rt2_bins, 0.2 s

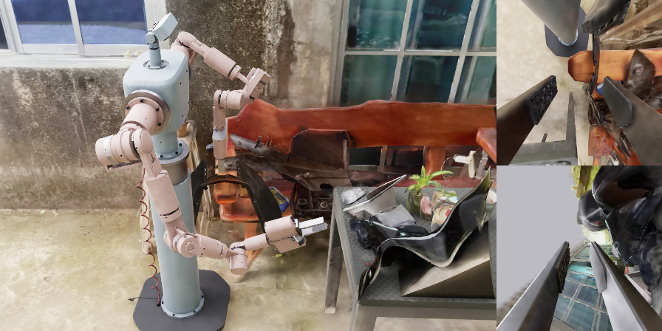R 614 -284 138, 90 2 43, 41 21 -89, 26. L 208 86 109, 0 10 -99, -8 99 10, 60. Camera 504 -1619 1283, -9 82 -56, 99 11 0

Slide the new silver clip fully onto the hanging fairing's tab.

1 128 128 128 128 128 128 173 128 128 128 128 128 128 68
